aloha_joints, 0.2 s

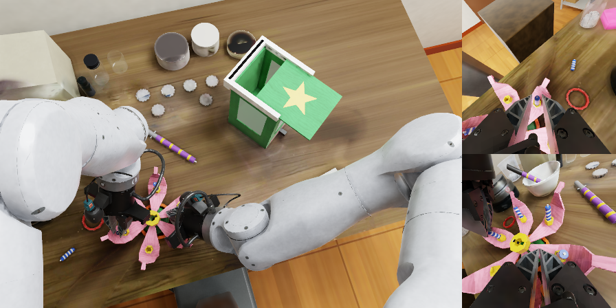R joints -33 -50 -32 -114 91 -14 -34, 270 37 44, 43 57 -70, 48 -80 -36, 0. L joints -13 -104 84 -83 44 -51 27, 260 144 68, -52 27 -81, 66 73 -18, 16. Camera 142 -34 870, 26 -11 -96, -27 -96 4
[-0.232, -1.823, 1.459, -1.442, 0.765, -0.897, 0.465, 0.20, -0.575, -0.874, -0.563, -1.990, 1.594, -0.245, -0.600, 0.00]

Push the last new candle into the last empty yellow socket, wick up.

[-0.288, -1.813, 1.450, -1.493, 0.780, -0.898, 0.479, 0.27, -0.576, -0.872, -0.567, -1.989, 1.600, -0.237, -0.602, 0.00]
